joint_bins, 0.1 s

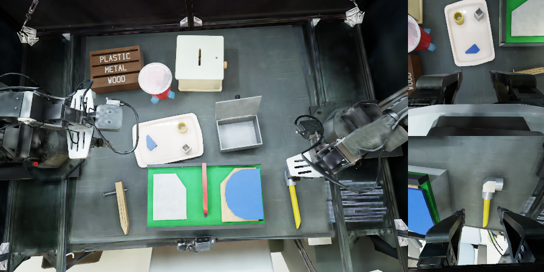R joints 32 -29 51 2 56 117, -133 -280 111, -13 14 -98, 8 -99 -15, 51. L joints -3 -30 32 1 72 -2, -8 217 216, -1 -30 -96, -100 4 0, 42. Camera -168 -18 852, 21 -1 -98, -6 -100 -1

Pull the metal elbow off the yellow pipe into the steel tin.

131 136 128 128 126 131 199 128 128 128 128 128 128 160
